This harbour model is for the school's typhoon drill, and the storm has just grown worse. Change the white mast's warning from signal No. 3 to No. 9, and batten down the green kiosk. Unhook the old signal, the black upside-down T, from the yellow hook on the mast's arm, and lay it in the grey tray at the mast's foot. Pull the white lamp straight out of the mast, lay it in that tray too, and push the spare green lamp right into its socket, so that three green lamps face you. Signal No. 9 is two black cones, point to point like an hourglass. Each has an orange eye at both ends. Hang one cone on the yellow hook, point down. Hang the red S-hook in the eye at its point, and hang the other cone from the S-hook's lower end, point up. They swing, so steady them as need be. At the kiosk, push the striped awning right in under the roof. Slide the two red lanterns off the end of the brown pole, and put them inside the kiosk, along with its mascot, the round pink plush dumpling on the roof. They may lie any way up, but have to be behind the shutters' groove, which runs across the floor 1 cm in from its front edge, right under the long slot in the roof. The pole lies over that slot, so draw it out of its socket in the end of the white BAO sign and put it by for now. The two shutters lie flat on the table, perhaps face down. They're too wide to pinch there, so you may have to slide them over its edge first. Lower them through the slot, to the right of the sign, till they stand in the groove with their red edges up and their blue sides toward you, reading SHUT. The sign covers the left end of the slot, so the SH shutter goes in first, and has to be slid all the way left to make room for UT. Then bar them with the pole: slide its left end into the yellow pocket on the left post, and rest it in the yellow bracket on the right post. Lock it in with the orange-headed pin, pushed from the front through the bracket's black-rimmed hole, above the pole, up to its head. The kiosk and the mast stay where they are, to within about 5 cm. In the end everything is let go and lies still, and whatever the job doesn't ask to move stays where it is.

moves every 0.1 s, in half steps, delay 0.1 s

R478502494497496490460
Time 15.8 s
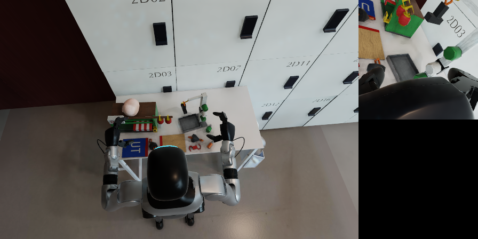C563 R532733366421535550525444579095e548731284 L436731359571548551479445581095e424728278

R459506489492492479460
R435506483489486467460
R425504480487484461462
R423500480487484457473
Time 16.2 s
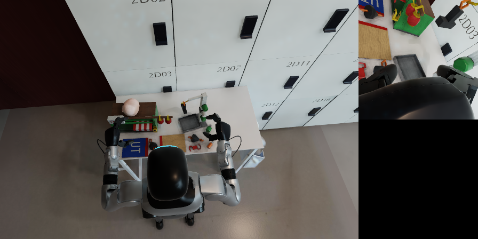C563 R523734363425551542511446584049e549730285 L436731359571548551479445581095e424728278

R425494482487486457484
R433492484488488455493
R439492485488490455500
R449492488488492455500
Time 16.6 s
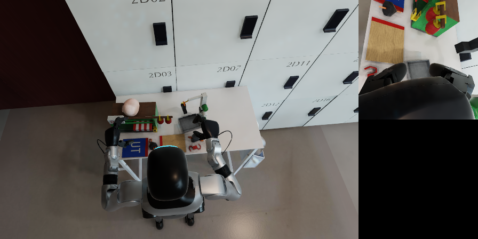C563 R510732361438572531488452587034e549729293 L436731359571548551479445581095e424728278

R455492490488492455500
R462492495490494455500
R468492497490496453500
R474494500492498453500
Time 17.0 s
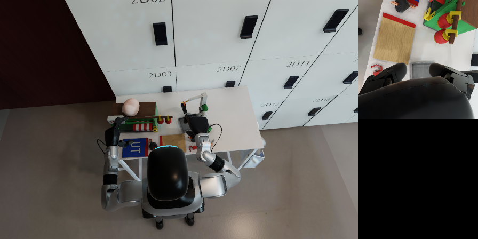C563 R502728360458588523470463588034e548724308 L436731359571548551479445581095e424728278

R478494504492500453500
R481494508494502453500
R483492513496504452500
R485492515498504452500
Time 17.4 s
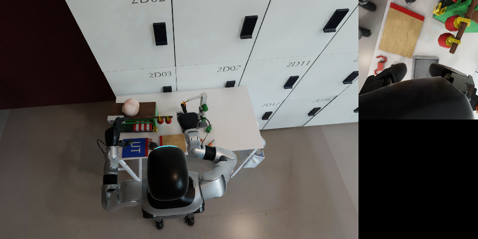C563 R497726361484597519459477588034e542716321 L436731359571548551479445581095e424728278

R486488519500504452500
R486486521502506452500
R486484525502508452500
R486482527504508452500
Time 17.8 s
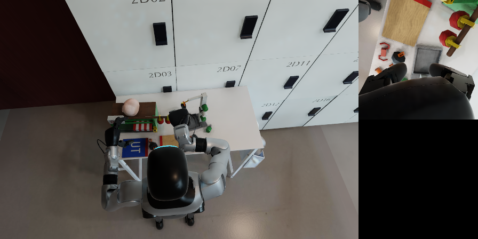C563 R493724363513598518454490588034e534709329 L436731359571548551479445581095e424728278

R490480529506508452500
R491478531510510453500
R493478534510510453500
R495476536512512455500
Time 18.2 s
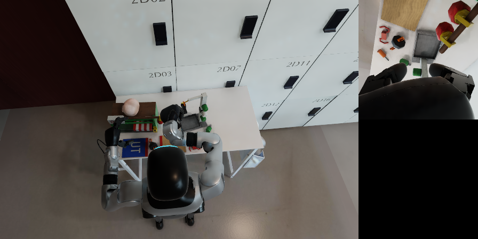C563 R490721368541589520455501589034e526703332 L436731359571548551479445581095e424728278

R497474538514512455500
R501474538516512455500
R505474539518514455500
R509474539520512457500
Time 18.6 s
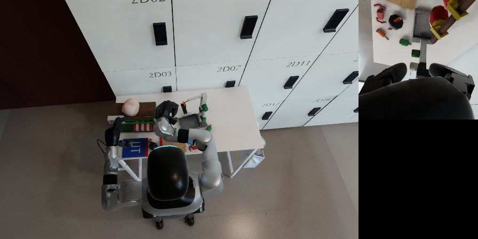C563 R490719373564573522460507591034e518700333 L436731359571548551479445581095e424728278

R511472535521512460500
R510476527516508471500
R510478523518508475500
R510480521518508475500
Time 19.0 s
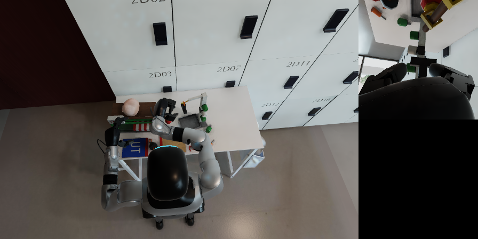C563 R491717377578557524465508593034e514700332 L436731359571548551479445581095e424728278

R510478521520508474500
R512480519520508476500
R515482517522506476500
R517484515522506476500
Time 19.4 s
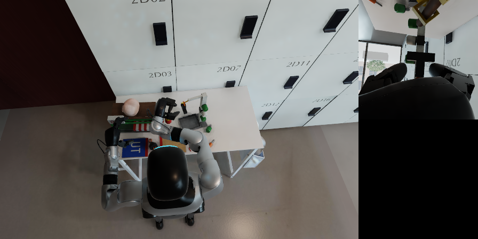C563 R493717379587543526469505595034e511700332 L436731359571548551479445581095e424728278

R511486511515504483500e490490499
R505486506511504493500e492488501
R504488504506502500500
R504490504
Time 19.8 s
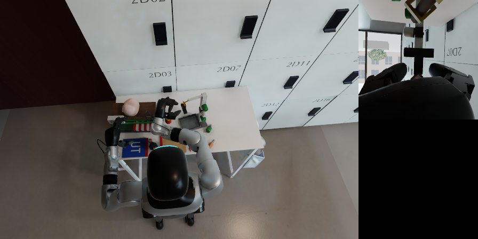C563 R494716380590535528469502595034e511700331 L436731359571548551479445581095e424728278

R502488504
R502488504
R502488504
R502492502
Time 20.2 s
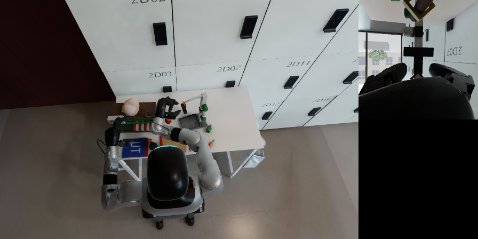C563 R494716380589535528470501595034e510700331 L436731359571548551479445581095e424728278

R502496502
hold
hold
hold
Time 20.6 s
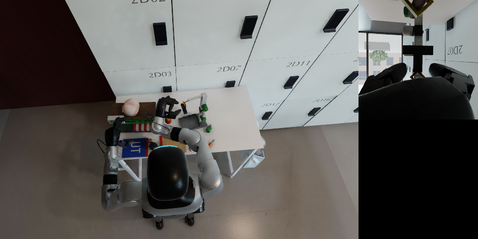C563 R494715380590535527471500596034e511699332 L436731359571548551479445581095e424728278

hold
R510502503
R518504505
R520506506
R510506503
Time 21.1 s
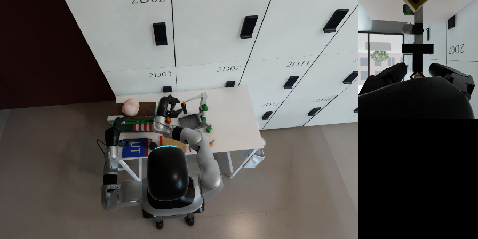C563 R497715381590535527472500596034e512699332 L436731359571548551479445581095e424728278

R510508503
R512510503
R514510503
R514510503
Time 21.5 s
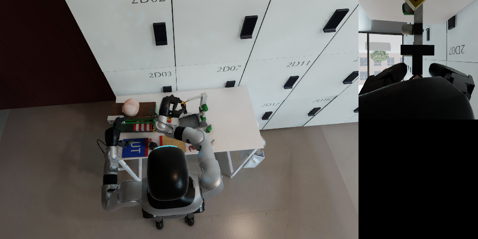C563 R499716382590535527471500596034e514699333 L436731359571548551479445581095e424728278

R512510503
R508508501500498500468e504494502
R502506500500498500468e500494502
R502506500498500500480
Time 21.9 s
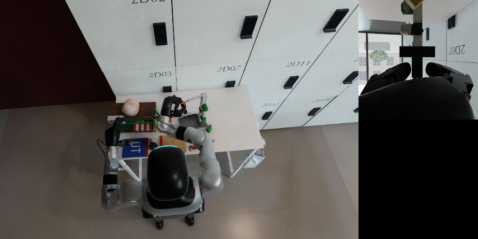C563 R500716383590534528470499595015e515699333 L436731359571548551479445581095e424728278

R502506498498500500489
R500506498498500500489
R500506498498500500489
R502504498
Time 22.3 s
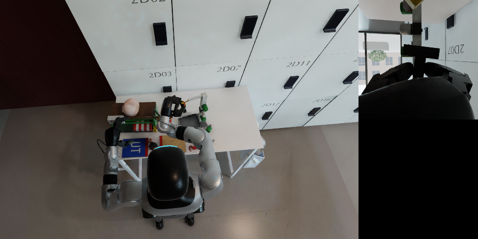C563 R500716383590534529470499595015e515698333 L436731359571548551479445581095e424728278

R500504498
R500504498
R502504498
R500504498
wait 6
R500498500
R502492500
R498488498
R494486498
R490484497
R484482499
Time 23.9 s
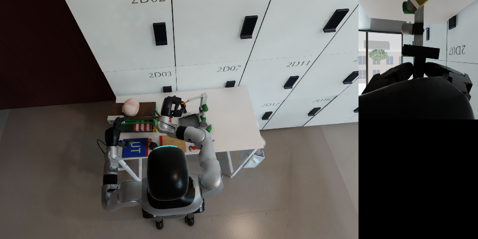C563 R500716382590534527471502596015e515698333 L436731359571548551479445581095e424728278

R480482498
R480482498
R480480498
R480480498
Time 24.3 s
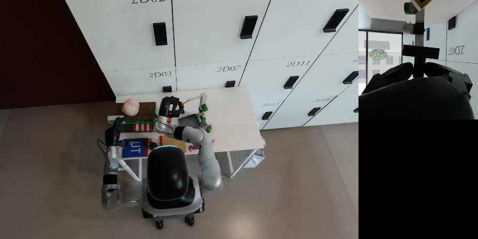C563 R498715381590535527471502596015e513698333 L436731359571548551479445581095e424728278

R482482499
R484482499506500502490
R484478501508500503490
R482476501508498501490
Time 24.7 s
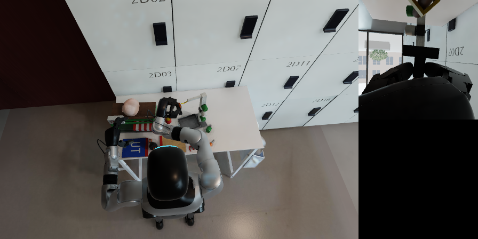C563 R495715380590535527471503596015e511697332 L436731359571548551479445581095e424728278

R486476503506498500490
R492478503506500500490
R496482506506500500490
R498482506508500501490
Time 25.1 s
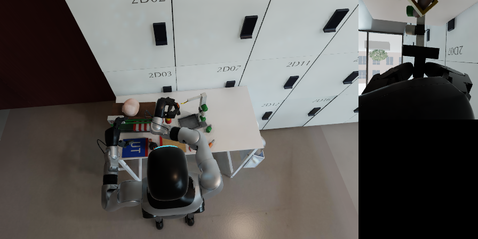C563 R493714379590535526471503596015e510697332 L436731359571548551479445581095e424728278

R498482506508498501490
R498482506506498500490
R498486504506498500490
R498490504
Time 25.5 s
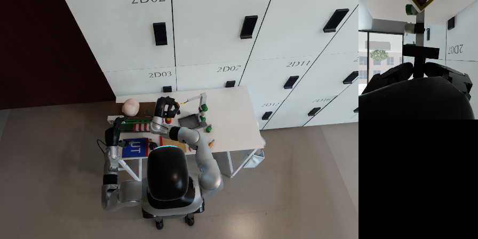C563 R493713380590535527471501596015e510697332 L436731359571548551479445581095e424728278

R500494502
hold
hold
hold
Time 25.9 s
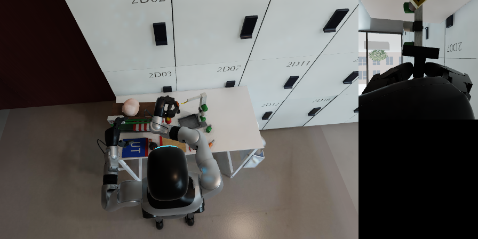C563 R493712380590534528470500595015e511697332 L436731359571548551479445581095e424728278

hold
R507522483493494509490
R513544465488490519490
R520564457482484527490
R522572458477480530490
R514550471484486523490
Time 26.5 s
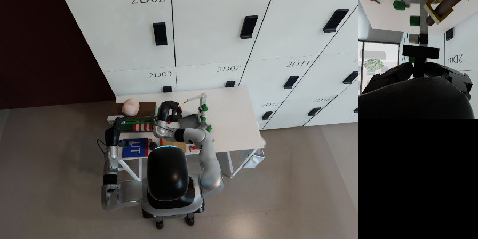C563 R497719375584546530465502594015e517698333 L436731359571548551479445581095e424728278

R518548481484486525490
R529556488482486529490
R527546492484490523490
R522544498484488527490
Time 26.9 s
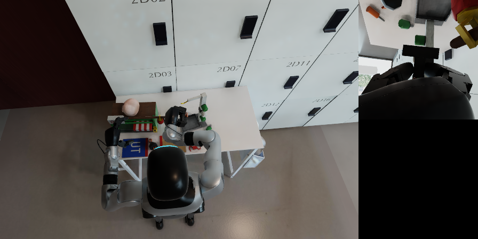C563 R504729373573562530458506591015e528702332 L436731359571548551479445581095e424728278

R528552504481486533490
R529562512475488538490
R512558519474486542490
R492554525474486542490
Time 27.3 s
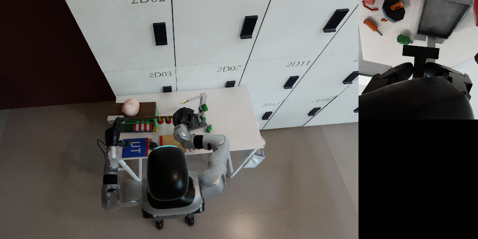C563 R509738375557577527450507586015e536706330 L436731359571548551479445581095e424728278

R484554529472486542490
R483556535473488540490
R487560537473490540490
R490542523480494528490
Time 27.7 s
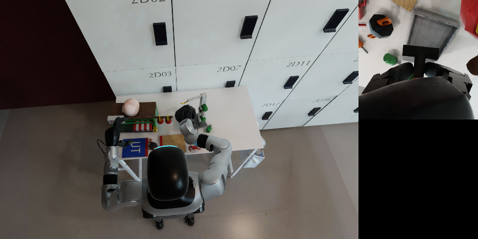C563 R507747381539590520443507582015e538709328 L436731359571548551479445581095e424728278

R494540520482496525490
R495540518484496523490
R497544514482498521490
R497538508487498515490
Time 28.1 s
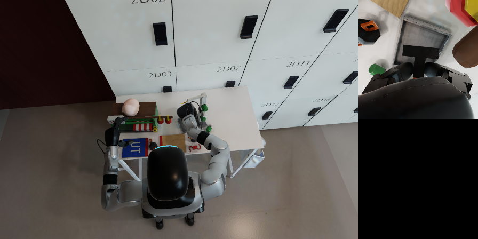C563 R507755386524596511440506580015e535711327 L436731359571548551479445581095e424728278

R496536502491498511490
R496530500493498507490
R496526498493500507490
R496524496496500506490
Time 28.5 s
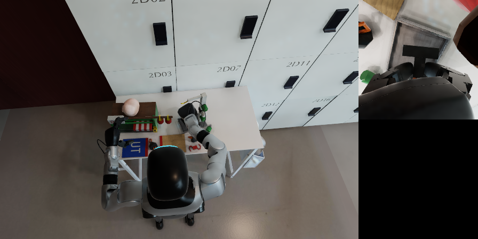C563 R507759387521597508439507579015e533712327 L436731359571548551479445581095e424728278

R494524496
R495524494
R497524494
R497518492
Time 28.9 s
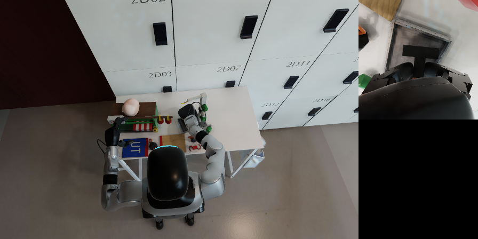C563 R507762387520598508439506579015e531713327 L436731359571548551479445581095e424728278

R495512492
R495508492496498502520
R495508494496498502520
R495508492496498504516
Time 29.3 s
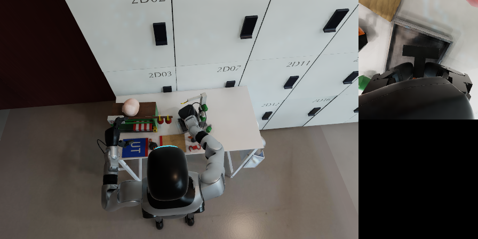C563 R507763387520598507439507579018e531714327 L436731359571548551479445581095e424728278

R495506494496500504510
R493504493498500502508
R496504496498500502506
R496504496498498500506
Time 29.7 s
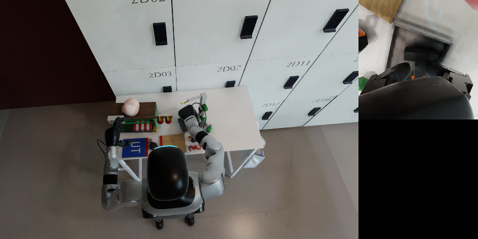C563 R507763387519598507439506579023e531714327 L436731359571548551479445581095e424728278

R498504498498498500506
R498502498498500500505
R498502498500500500505
R498502498500500500505
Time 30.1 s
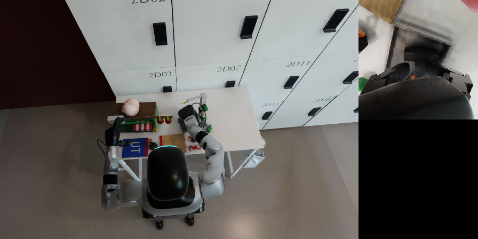C563 R506763387519598507439506579023e531714327 L436731359571548551479445581095e424728278

R498502498500500500505
R500502498498500500505
R500502498500500500505
R498492498500500500505
R496482498500500500505
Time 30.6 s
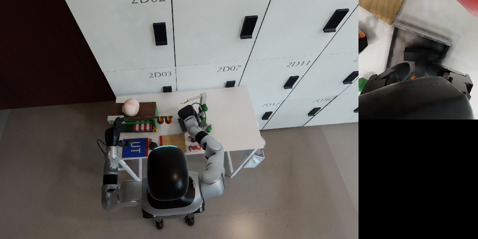C563 R506763386519598506439507579023e531714327 L436731359571548551479445581095e424728278

R496470498500500500505
R498462502502502500505
R492446501506502504521
R486430503509504507521
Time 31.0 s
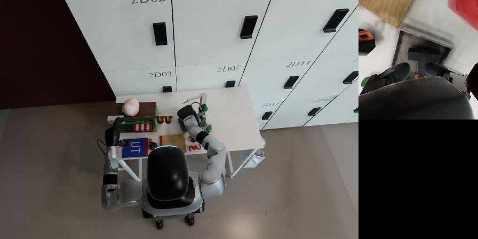C563 R505760384519598504439509579025e534713327 L436731359571548551479445581095e424728278

R484424501516508519517
R482426499524514530512
R489432491527516536509
R493436487529518538507
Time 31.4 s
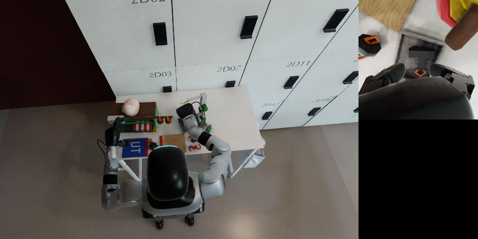C563 R502750382506599510444495582038e539713325 L436731359571548551479445581095e424728278

R499434484531516539506
R504436480531516539506
R514438477533516539505
R518440475535516539505
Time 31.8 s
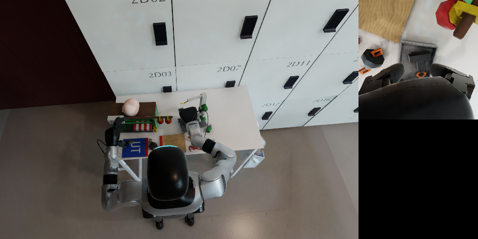C563 R502744376485596522455473585040e545717318 L436731359571548551479445581095e424728278

R526442476535518539505
R528444476535518537505
R534448479535518537505
R538452479535518535505
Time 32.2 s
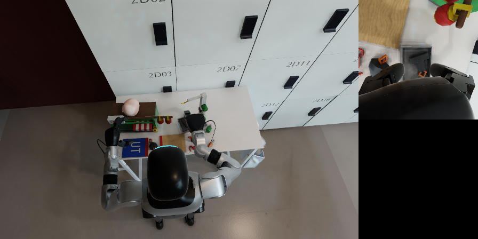C563 R506739369467586538472452583040e549723308 L436731359571548551479445581095e424728278

R540460483533518535505
R539466485533516535505
R539474489533518535505
R539478493533518535505
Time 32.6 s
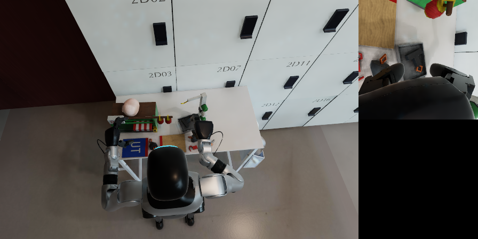C563 R513737365456571555493436577040e551727296 L436731359571548551479445581095e424728278

R538484499531518535500
R540492501529520533500
R538496505527520532500
R538500507527520532500
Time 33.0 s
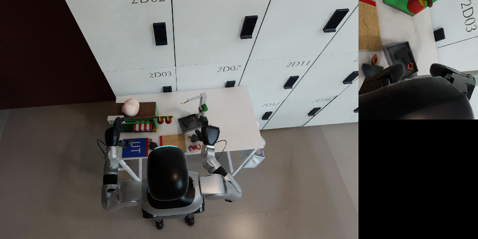C563 R518736365450550570516425565040e548731288 L436731359571548551479445581095e424728278

R537504511525522532500
R535506513525522532500
R533508517523522532500
R528508520523522532500
